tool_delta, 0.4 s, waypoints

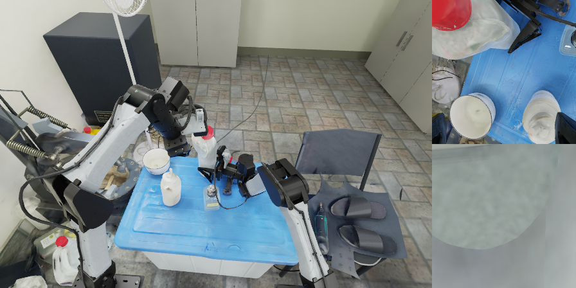R -29 730 592, -92 1 40, 40 9 91, 97. L -97 511 492, 23 91 35, 27 28 -92, 78. Camera 791, 1 72 69, 100 -2 0

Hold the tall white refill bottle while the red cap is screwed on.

R527502494498507491501 L499502503498500500501
